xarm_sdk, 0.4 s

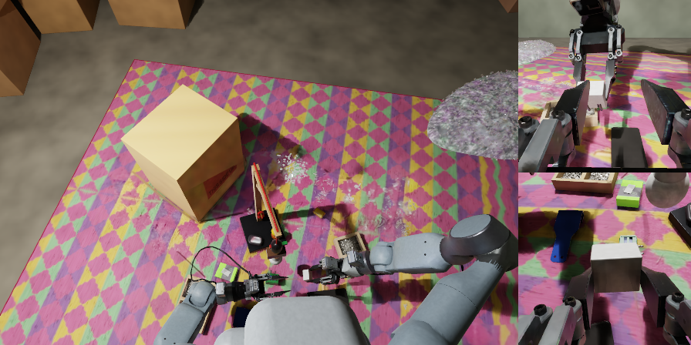R 290 -119 210, -3 76 -65, 99 -4 -9, 38. L 254 -31 260, 9 -100 0, -100 -9 1, 43. Camera 42 43 1476, 48 0 -88, -3 -100 -2
right.set_servo_cartesian([289.8, -119.3, 209.6, -172.0, -48.7, 81.5])
right.set_gripper_position(317)
left.set_servo_cartesian([254.3, -30.8, 260.3, 102.2, -89.6, -6.9])
left.set_gripper_position(362)

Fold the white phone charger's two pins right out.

right.set_servo_cartesian([272.6, -98.4, 249.6, -172.3, -65.3, 85.1])
right.set_gripper_position(0)
left.set_servo_cartesian([254.2, -31.0, 260.3, 99.9, -89.5, -4.6])
left.set_gripper_position(358)
